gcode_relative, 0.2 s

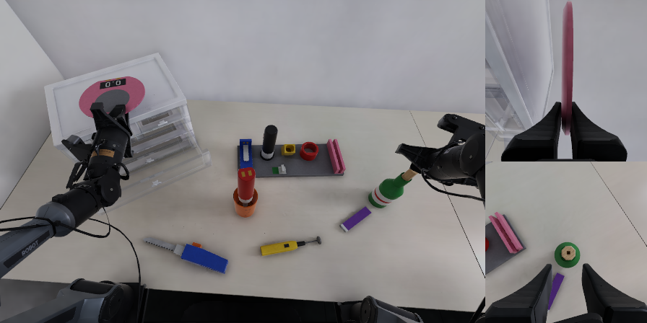R 308 -408 237, 43 -24 -87, -49 -87 0, 31. L 387 315 288, 99 15 -5, 4 2 100, 8. Camera 3 -2 709, 53 3 -85, 7 -100 1

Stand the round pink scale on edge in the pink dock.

T1 G91 G1 X1.5 Y5.6 Z0.8 A-1.0 B-1.3 C2.3 S37.8
T2 G91 G1 X0.8 Y-10.3 Z0.2 A0.8 B0.6 C-1.9 S0.0
